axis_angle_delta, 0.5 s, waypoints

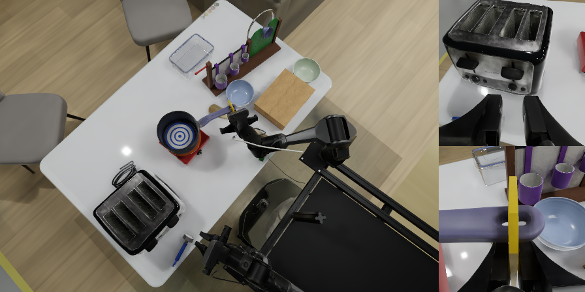R 423 -105 163, 77 -37 -52, -44 -90 -2, 5. L 203 334 239, 82 22 -53, 21 -97 -9, 17. Camera 216 227 1154, 16 -19 -97, -77 -64 0

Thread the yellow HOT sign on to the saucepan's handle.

right position: 0.9 1.8 0.4; rotation: 0.49 -0.54 -0.68 0.7; gripper: 0.0
left gripper: 1.7
